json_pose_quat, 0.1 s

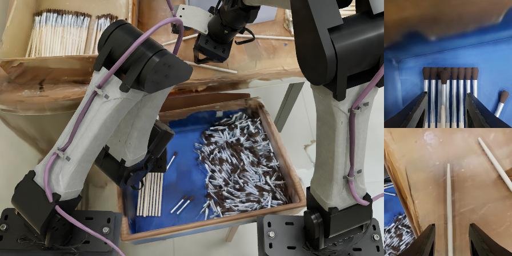R 382 -15 233, 9 40 -91, 97 -22 -1, 30. L 233 103 33, 53 -5 -85, -3 -100 4, 34. Camera -130 -11 906, 44 1 -90, 3 -100 0
{"right": {"position": [0.382, -0.015, 0.233], "rotation": [0.133, -0.766, -0.609, -0.161], "gripper": 0.030}, "left": {"position": [0.233, 0.103, 0.033], "rotation": [0.023, 0.961, -0.007, 0.275], "gripper": 0.034}}

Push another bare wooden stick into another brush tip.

{"right": {"position": [0.381, -0.015, 0.233], "rotation": [0.134, -0.765, -0.609, -0.161]}, "left": {"position": [0.228, 0.114, 0.031], "rotation": [0.004, 0.963, -0.001, 0.270], "gripper": 0.036}}
